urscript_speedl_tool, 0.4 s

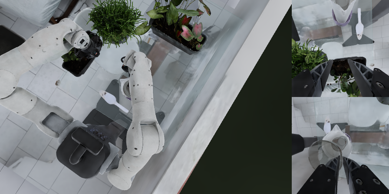R -53 887 147, -10 98 -16, 51 19 84, 6. L -288 855 312, 3 100 3, -67 4 -74, 43. Camera 1191, 0 100 7, 100 0 0

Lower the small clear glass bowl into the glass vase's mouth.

speedl(in_tool([0.021, 0.019, 0.002, -0.01, 0.00, -0.01]), a=5) # right
rq_move(255) # right
speedl(in_tool([0.000, 0.000, 0.000, 0.00, 0.00, 0.00]), a=5) # left
rq_move(117) # left
